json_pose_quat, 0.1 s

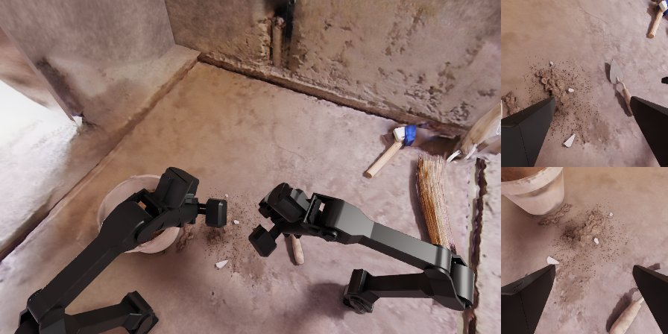R 174 -60 227, 42 48 -77, 68 -73 -9, 75. L 215 86 263, 47 -48 -75, -37 -87 32, 72. Camera -140 -3 943, 56 -4 -83, -10 -100 -2
{"right": {"position": [0.174, -0.060, 0.227], "rotation": [0.160, -0.882, -0.329, -0.298], "gripper": 0.075}, "left": {"position": [0.215, 0.086, 0.263], "rotation": [0.216, 0.924, -0.136, 0.283], "gripper": 0.072}}

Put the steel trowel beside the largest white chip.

{"right": {"position": [0.167, -0.090, 0.183], "rotation": [0.122, -0.929, -0.243, -0.251], "gripper": 0.066}, "left": {"position": [0.189, 0.099, 0.248], "rotation": [0.235, 0.949, 0.013, 0.208], "gripper": 0.060}}
